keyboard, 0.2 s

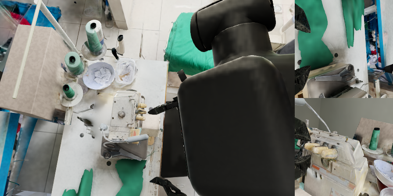R 15 813 118, -92 25 -31, 17 95 27, 32. L 4 800 -204, -69 71 15, 20 0 98, 70. Camera 1012, 0 98 22, 100 0 0

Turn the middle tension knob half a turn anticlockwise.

R> d1 s1 k16 e2 j3
